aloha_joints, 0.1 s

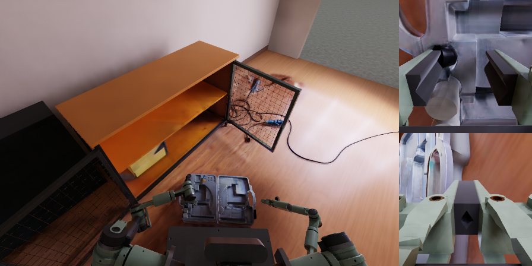R joints 97 -89 -46 -69 59 81 -27, 464 -363 93, 44 66 -61, -1 -68 -74, 0. L joints 47 87 -34 -80 -40 93 -68, 414 188 100, 0 2 -100, -3 -100 -2, 43. Camera -97 78 1455, 67 3 -74, 3 -100 -1
[0.820, 1.514, -0.598, -1.398, -0.703, 1.627, -1.183, 0.57, 1.700, -1.545, -0.809, -1.198, 1.024, 1.418, -0.466, 0.00]

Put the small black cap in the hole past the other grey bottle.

[0.816, 1.511, -0.603, -1.407, -0.713, 1.632, -1.177, 0.55, 1.700, -1.545, -0.809, -1.198, 1.024, 1.418, -0.466, 0.00]
